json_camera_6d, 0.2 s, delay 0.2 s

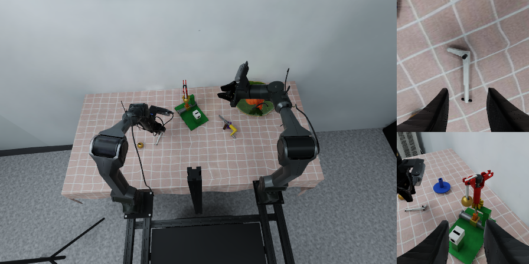R 102 -171 903, -84 -9 54, 37 -82 43, 32. L -214 -3 1055, 11 39 91, 94 27 -23, 33. Camera 1011, -2 -46 -89
{"right": {"position": [0.102, -0.171, 0.903], "rotation": [-0.406, -0.558, -0.724, 0.366, -0.825, 0.431], "gripper": 0.032}, "left": {"position": [-0.214, -0.003, 1.055], "rotation": [0.335, -0.880, 0.338, 0.936, 0.270, -0.225], "gripper": 0.033}}

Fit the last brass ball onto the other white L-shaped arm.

{"right": {"position": [0.102, -0.170, 0.903], "rotation": [-0.406, -0.558, -0.723, 0.366, -0.825, 0.431], "gripper": 0.032}, "left": {"position": [-0.213, 0.009, 1.075], "rotation": [0.327, -0.880, 0.344, 0.937, 0.253, -0.242], "gripper": 0.034}}
